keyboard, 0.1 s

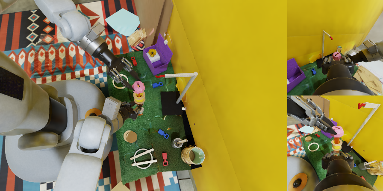R -22 698 216, 42 74 52, 86 -15 -48, 28. L -30 583 260, 70 46 -54, -51 -21 -84, 47. Camera 848, 0 94 35, 100 0 0

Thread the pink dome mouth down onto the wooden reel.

R> x13 L> f2 s1 x11
